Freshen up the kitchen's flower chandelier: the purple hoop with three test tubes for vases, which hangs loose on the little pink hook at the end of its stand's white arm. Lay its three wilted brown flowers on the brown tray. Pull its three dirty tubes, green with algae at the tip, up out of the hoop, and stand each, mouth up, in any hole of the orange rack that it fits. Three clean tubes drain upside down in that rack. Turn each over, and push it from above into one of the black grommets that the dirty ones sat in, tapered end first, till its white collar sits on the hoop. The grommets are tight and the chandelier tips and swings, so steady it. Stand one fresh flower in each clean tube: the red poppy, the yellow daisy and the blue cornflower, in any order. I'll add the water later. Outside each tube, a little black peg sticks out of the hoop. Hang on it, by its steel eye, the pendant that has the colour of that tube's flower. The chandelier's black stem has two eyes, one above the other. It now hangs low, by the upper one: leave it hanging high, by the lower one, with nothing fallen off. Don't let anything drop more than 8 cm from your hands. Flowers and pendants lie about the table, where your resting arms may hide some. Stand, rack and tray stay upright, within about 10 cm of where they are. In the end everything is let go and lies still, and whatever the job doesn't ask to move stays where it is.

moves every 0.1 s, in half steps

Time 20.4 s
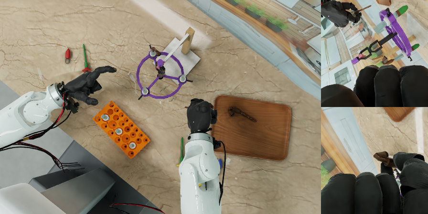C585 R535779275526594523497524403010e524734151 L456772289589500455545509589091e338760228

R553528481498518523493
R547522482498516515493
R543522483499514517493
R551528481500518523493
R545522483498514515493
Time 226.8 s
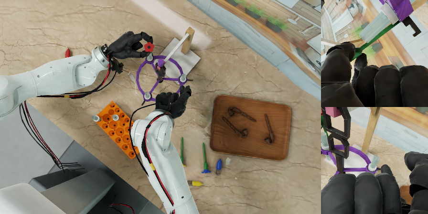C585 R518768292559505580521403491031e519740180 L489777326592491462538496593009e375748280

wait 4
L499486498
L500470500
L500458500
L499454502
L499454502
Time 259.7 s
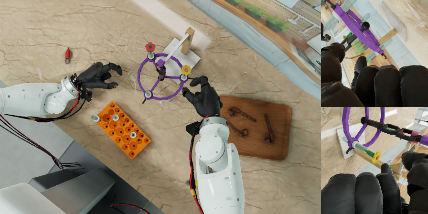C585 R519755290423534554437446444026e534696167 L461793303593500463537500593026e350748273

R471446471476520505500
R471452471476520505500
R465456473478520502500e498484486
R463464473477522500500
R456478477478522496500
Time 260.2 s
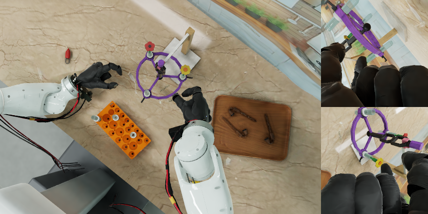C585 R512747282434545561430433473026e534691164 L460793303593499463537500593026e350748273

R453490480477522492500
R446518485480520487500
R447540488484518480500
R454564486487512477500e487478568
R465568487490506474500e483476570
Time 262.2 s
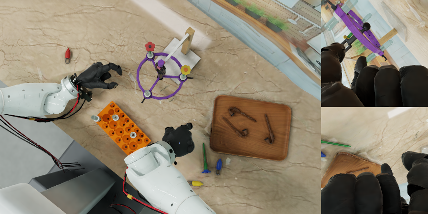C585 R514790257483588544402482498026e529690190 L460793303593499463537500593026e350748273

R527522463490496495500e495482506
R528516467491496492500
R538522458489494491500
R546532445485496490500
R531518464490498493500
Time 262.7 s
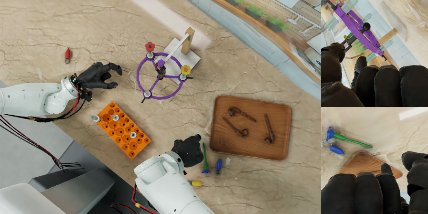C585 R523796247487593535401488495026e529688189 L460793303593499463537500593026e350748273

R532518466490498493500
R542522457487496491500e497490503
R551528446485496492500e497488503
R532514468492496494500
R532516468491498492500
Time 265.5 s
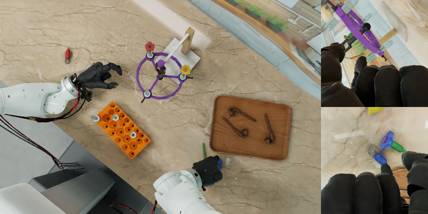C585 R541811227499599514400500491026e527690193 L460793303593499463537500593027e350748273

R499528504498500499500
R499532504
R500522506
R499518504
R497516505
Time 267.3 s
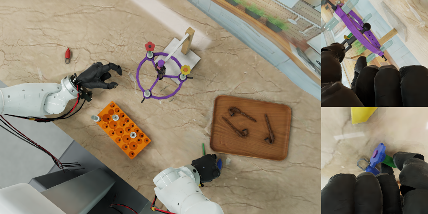C585 R541820229499599513400500492010e526697197 L460793303593499463537500593027e350748273

R500500500500500500494
R500500500500500500494
R500500500500500500494
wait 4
R498478499
R498456499498498501494
R501430504493490506494
R502412506487484514494
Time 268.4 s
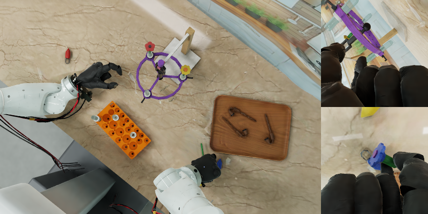C585 R539811229493599508401494487010e525687195 L460793303593499463537500593027e350748273

R505402511487482518494
R509400516487482520494
R511404518488480522494
R512408519490478522494
R514414519489478520494
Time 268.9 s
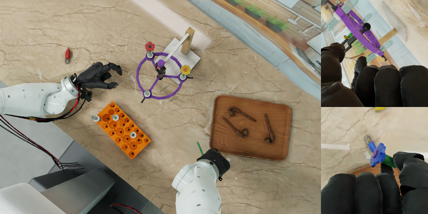C585 R538790232470595491410468471010e518661190 L460793303593499463537500593027e350748273

R516418520489478520494
R517424522491476519494
R517428522493474519494
R517434522494474516494
R517438522494472516494
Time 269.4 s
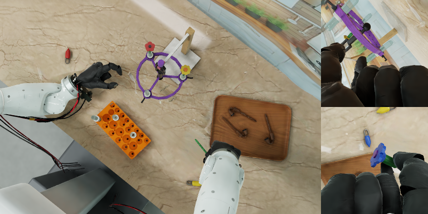C585 R539773236456586474428448454010e512652186 L460793303593499463537500593027e350748273

R517446524496470516494
R520452525500468513494
R518462526503466510494
R515468525505466509494
R515474525507466508494
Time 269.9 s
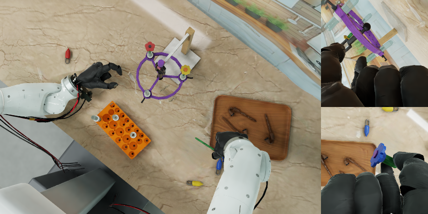C585 R543762242457581460452442435010e514654186 L460793303593499463537500593027e350748273

R515480525508468506494
R515486525509468504494
R514488525509466504494
R514490525511466503494
R514492525513466500494
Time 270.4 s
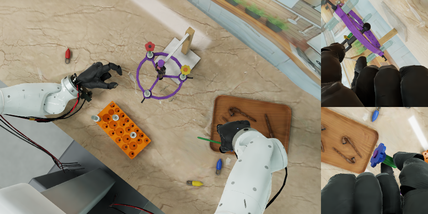C585 R546758248469583454477447418010e517658187 L460793303593499463537500593027e350748273

R511496524513468500494
R507498525515468500494
R507500525515468500494
R505500526515468500494
R504502528516468497494e525532485
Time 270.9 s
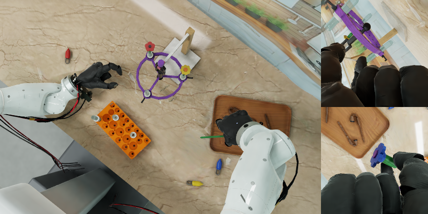C585 R549758254486589457504457410010e521664186 L460793303593499463537500593027e350748273

R500502527518468497494e524532483
R496502528520470496494
R494504529517470495494
R492504529519470493494
R490506530519472493494
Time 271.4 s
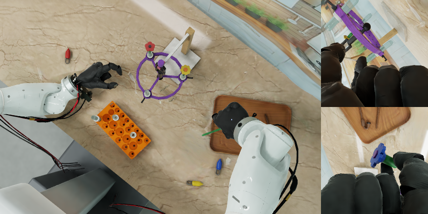C585 R549759261503595470528471409010e525670183 L460793303593499463537500593027e350748273

R481506528518472491494e499500502
R477506529519472488494e495492504
R472504527518474484494
R469502528520478482494
R456500529521480479494
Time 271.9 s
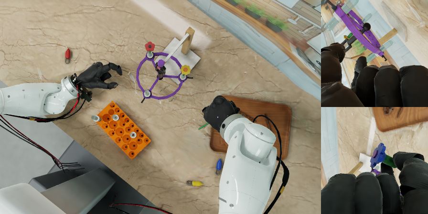C585 R543760269523597491545481413010e525669182 L460793303593499463537500593027e350748273

R451498531522484477494
R440496530522488475494
R435494527521492473494
R431492526521494471494
R428492525519496472494
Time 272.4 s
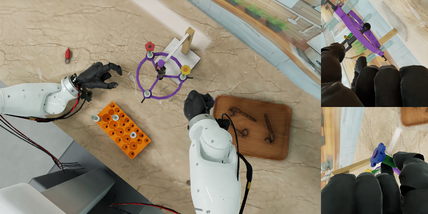C585 R530759278548587512546487412010e523664180 L460793303593499463537500593027e350748273

R424494524519498472494
R423494522519500472494
R421496521519502472494
R421498521519502472494
R418504518516504470494
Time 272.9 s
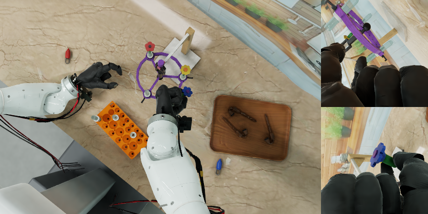C585 R513756284571567524538492408010e517662191 L460793303593499463537500593027e350748273

R420504517514504471494
R418506518514504471494
R423508516515504473494
R445510510508500483494
R456510506506500486494
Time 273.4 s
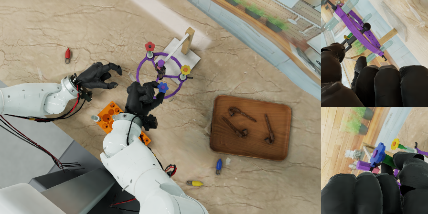C585 R498756288585546526532496405010e504664210 L460793303593499463537500593027e350748273

R464504511510504483494
R457508510508502485494
R467506509505502490494
R475510507504500491494e459510531
R481510506504500491494e464512525
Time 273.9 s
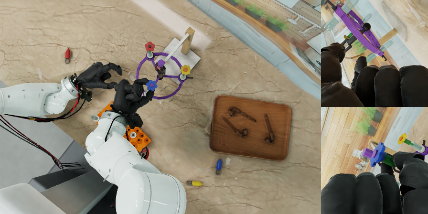C585 R491757290590534527529498404010e493668220 L460793303593499463537500593027e350748273

R486512502502500491494
R488510503502500493494
R490510503502500493494
R490510503502500493494
R492508502
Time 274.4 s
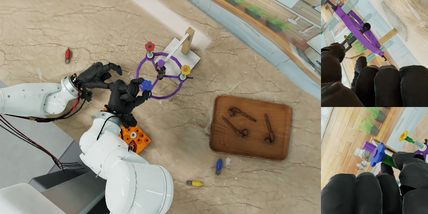C585 R488760291592529527528498404009e488671224 L460793303593499463537500593027e350748273

R496506501e509514504
Re513510500
hold
hold
hold
R501500502502494499494
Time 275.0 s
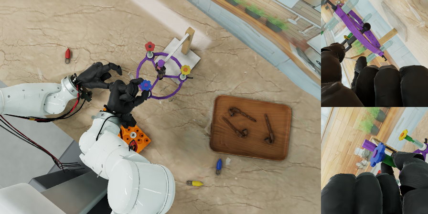C585 R487760291592528528530499404009e489673224 L460793303593499463537500593027e350748273

R501500502502488499494
R503504497502490499494
R503506497502492499494
R503514497e516516499
R503520497e517524501
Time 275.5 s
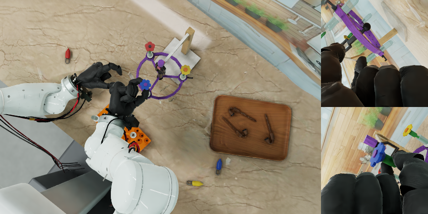C585 R487762292590527535537500407009e490674224 L460793303593499463537500593027e350748273

R503524497
R500522500
R501528498
R501534498
R501540498
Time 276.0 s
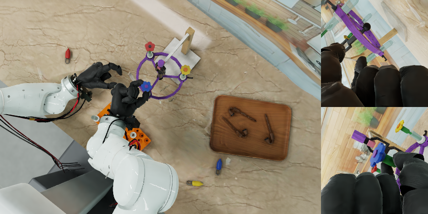C585 R487768291590527535536501407009e491680226 L460793303593499463537500593027e350748273

R499540498e509542508
R499536496e514540504
R503524495
R501518498
R504516499
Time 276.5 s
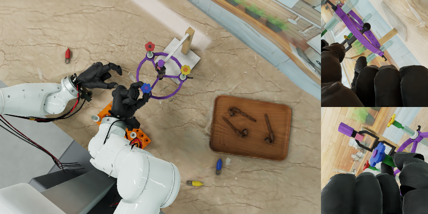C585 R487775291590528535536500407009e492687227 L460793303593499463537500593027e350748273

R501518498
R499516498
R500516500e512522499
R500516500e513524496
R503514497
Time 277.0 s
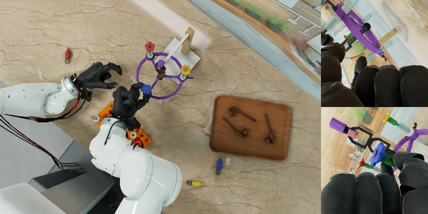C585 R487778291590527535536500407009e493691227 L460793303593499463537500593027e350748273

R499508498
hold
hold
hold
hold
R502500499500500500522
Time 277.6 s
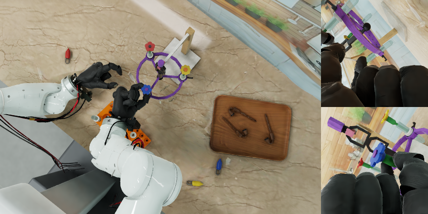C585 R487779291590527535536500407011e493692227 L460793303593499463537500593027e350748273

R502500499500500500522
R500500500500500500513
hold
hold
hold
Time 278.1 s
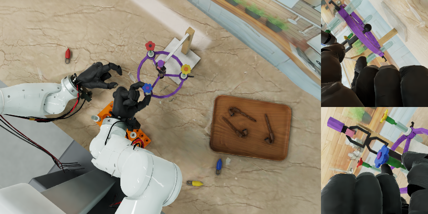C585 R487779291590527535536500407026e493692228 L460793303593499463537500593027e349748273

hold
R488496495 L493502504506504505500
R474492491 L485504506513508509500
R459488487 L473506514520512513500
R456486484 L468508520523516516500
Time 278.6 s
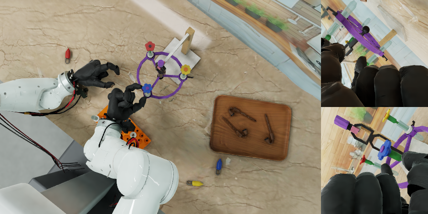C585 R482777289590527534536500407026e491691228 L457794304590510457544493590027e347745274

R456488486 L464506525524516518500
R459490487e497506503 L464504525526516519500
R475494493e506510498 L463504523528516519500
R490502495 L461504524526516517500
L461504524526516517500
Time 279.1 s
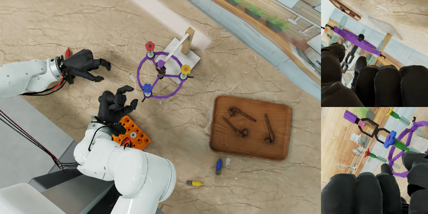C585 R476776287590527535536500407026e490692229 L448796309578535449560481578027e343738279

L462504526526516519500
L464502525526518519500
L464500525528518517500
Re513508496 L464500525528516517500
Re515510494 L464502525526514517500
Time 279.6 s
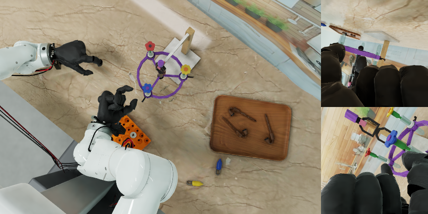C585 R476776287590527535536500407026e491693229 L439797313562560449575475562027e341731282

L463502523526516517500
L463502523526516517500
L464500525526516517505
L463500523526516517505
L464500525528516517500
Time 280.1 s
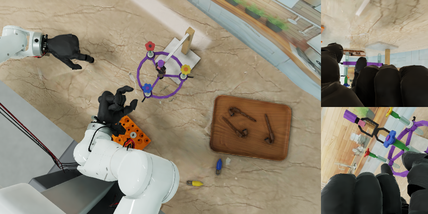C585 R476776287590527535536500407026e492693228 L429798318543580457587476542030e338725283

L465500523528516517500
L465498523526516517500
L465498523526518517500
L467500522526518517500
Re509506495 L469498522525516516500
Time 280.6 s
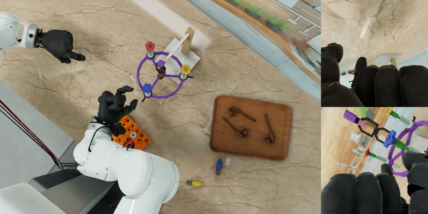C585 R476776287590527535536500407026e492693228 L419799323522594473596484522030e336720284

Re511508495 L468500520525516516500
L466504520528516517500
L471508517525516514500
L477510513518514511500
L484508509515510510500
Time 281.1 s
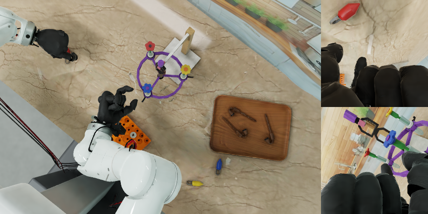C585 R476776287590527535536500407026e493694228 L412802327506599491600494506030e335716284

L490510509512506507500
L495512504507504504500
L496514501506504505500
L496514501506504505500
L497514503506504505500
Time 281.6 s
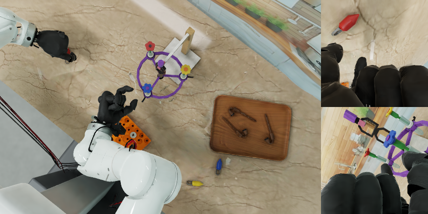C585 R476776287590527535536500407026e493694228 L410805328502600498600498501030e335716284

L497514503505504503500
L499508502
hold
hold
hold
L499520504500502500500
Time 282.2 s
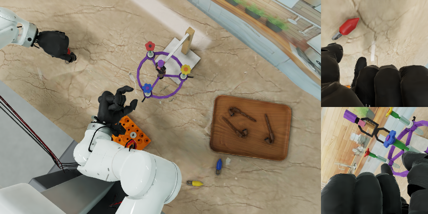C585 R476776287590527535536500407026e493694228 L410807329501600500600499500030e336717285

L496540509500506500500
L497532505
L497528505
L496528507500504500500
L495532504
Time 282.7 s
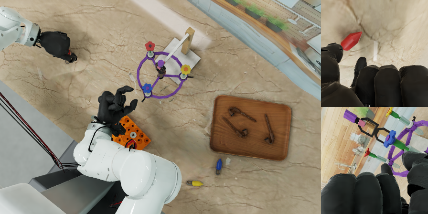C585 R476776287590527535536500407026e493694228 L409814331501600500600499496030e341722286

L499526504
L499514502
L500512500
L500514500
L499516498
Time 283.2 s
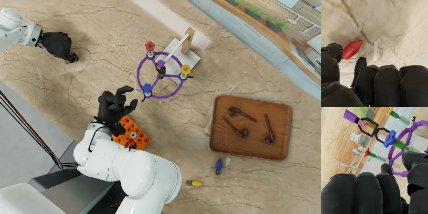C585 R476776287590527535536500407026e493694228 L409818331501600500600499496030e344724287

L499516498
L499516498
L499512498
L499506498
hold
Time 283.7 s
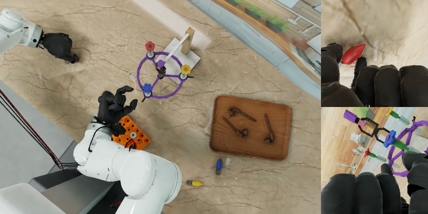C585 R476776287590527535536500407026e493694228 L409820331501600500600499496031e346726287

hold
hold
L499504498
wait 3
L499504498
L499504498
L499504498501502502468
L499504498501502502468
L498500499500500500487
L496498499500500500487
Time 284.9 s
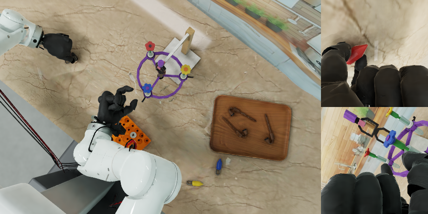C585 R476776287590527535536500407026e493694228 L409821331501600500600499495016e345726287

L496500499500500500487
hold
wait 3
L500478500
L502458501498498499490
L517444510490490493490
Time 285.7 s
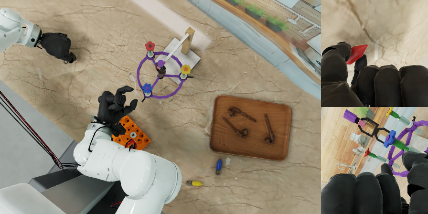C585 R476776287590527535536500407026e493694228 L409816330502600497600498497016e343724287

L528442511484484488490
L539456514482480487490
L546468514480478487490
L553480512479478485490
L553488510477478484490
